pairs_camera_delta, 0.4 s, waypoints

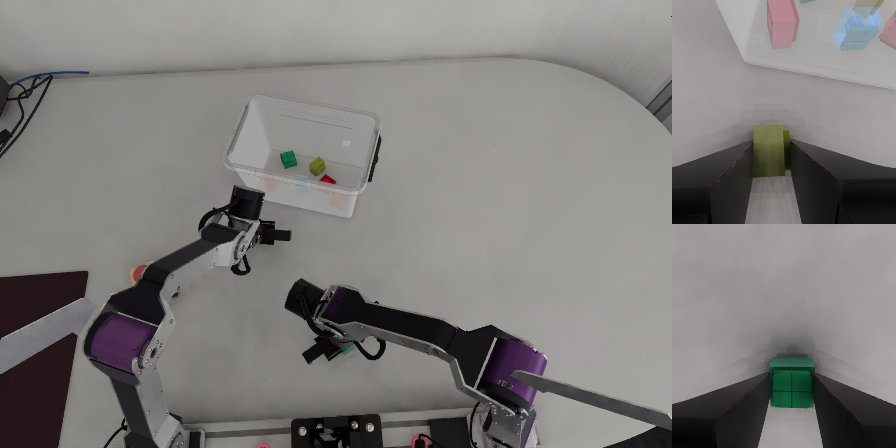R 16 229 888, 2 41 91, 82 -53 22, 31. L -169 10 988, 5 -10 99, 100 6 -4, 22. Camera 923, -2 -41 -91

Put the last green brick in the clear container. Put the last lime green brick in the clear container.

R: position x=+1 y=-21 z=-46 rotation rx=+0.1 ry=-0.1 rz=+0.0 grip=-25 | L: position x=-2 y=-5 z=-54 rotation rx=-0.3 ry=-0.1 rz=+0.0 grip=-17
